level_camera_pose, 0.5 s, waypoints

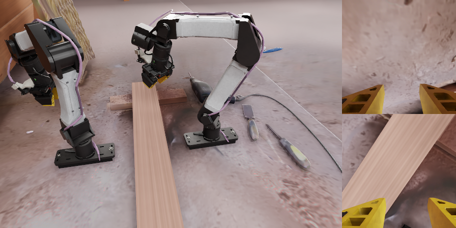R -61 439 822, -20 93 31, 72 -8 69, 43. L -455 501 799, 9 98 16, 3 -16 99, 37. Camera 632, 0 58 82, 100 0 0
R485610456480593531572492569043 L386625450509598516503484599037

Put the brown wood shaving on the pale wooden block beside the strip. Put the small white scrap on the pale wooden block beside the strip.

R493613484499587549597488523042 L373628446499600503471497596032
